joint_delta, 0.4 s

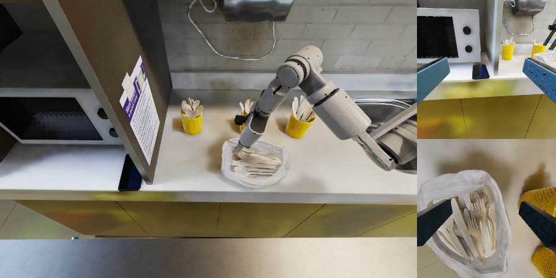R joints -29 85 45 -73 44 99 -23, 506 -124 122, 21 18 -96, 92 -38 13, 89. L joints -29 -65 149 -107 145 76 -119, 159 280 135, 100 -9 1, -9 -100 0, 94. Torso joints 308. Base. Head 0 52. Camera 60 -1 681, 62 0 -78, -1 -100 0

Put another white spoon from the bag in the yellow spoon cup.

R547482493594562584339504 B500500500
